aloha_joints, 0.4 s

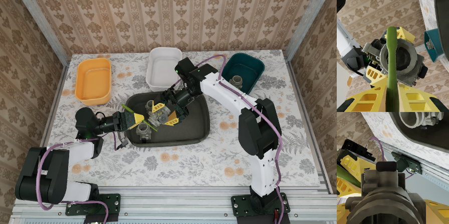R joints 30 116 101 -62 -61 50, 271 47 200, -40 78 -48, -36 -61 -70, 59. L joints -10 80 21 62 72 111, 258 117 207, 19 -98 2, 39 6 -92, 12. Camera -154 -19 956, 50 4 -86, 1 -100 -5
[-0.168, 1.390, 0.365, 1.086, 1.256, 1.936, 0.13, 0.519, 2.022, 1.756, -1.091, -1.059, 0.880, 0.62]

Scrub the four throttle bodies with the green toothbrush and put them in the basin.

[-0.072, 1.291, 0.360, 1.086, 1.252, 1.936, 0.00, 0.519, 2.022, 1.756, -1.091, -1.059, 0.880, 0.19]
